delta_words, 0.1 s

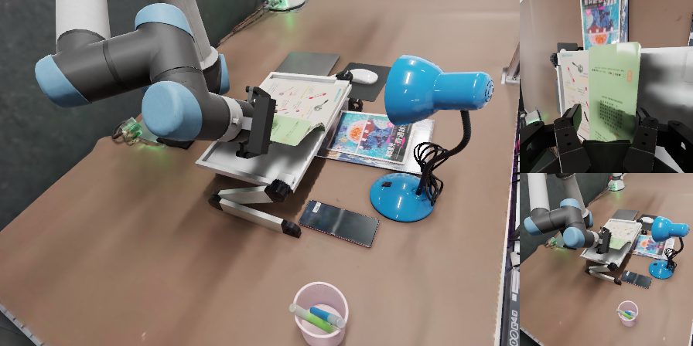R -63 414 526, 37 67 64, -31 74 -60, 56. Camera 634, -14 72 68, 98 19 0

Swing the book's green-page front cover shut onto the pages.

R right 7 up 21 away 15 tipnear 5 tipleft 3 close 7
